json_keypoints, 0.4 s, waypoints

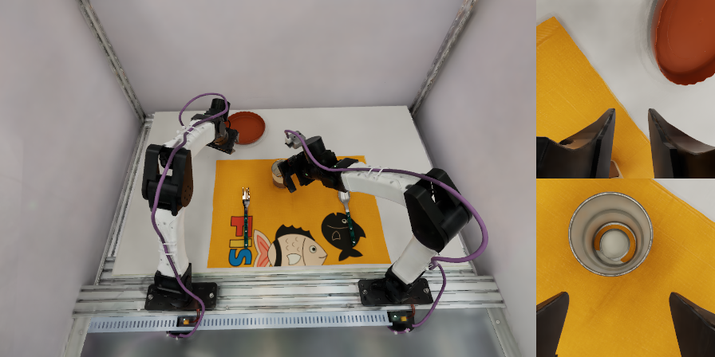R 355 -41 108, 61 43 -67, 58 -81 0, 90. L 504 176 88, 50 1 -87, 80 -38 46, 30. Camera -190 50 916, 55 0 -83, -2 -100 -1
{"right": {"points": [281.9, -93.0, 188.3, 322.7, 3.4, 108.1, 386.5, -85.9, 108.3]}, "left": {"points": [443.7, 174.4, 191.8, 523.7, 166.3, 99.2, 483.4, 185.3, 76.3]}}

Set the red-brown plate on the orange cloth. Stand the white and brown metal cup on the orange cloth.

{"right": {"points": [284.2, -88.6, 189.2, 322.6, 10.4, 110.5, 390.3, -77.5, 111.1]}, "left": {"points": [478.6, 184.4, 194.0, 551.1, 167.3, 96.6, 508.1, 180.0, 75.1]}}
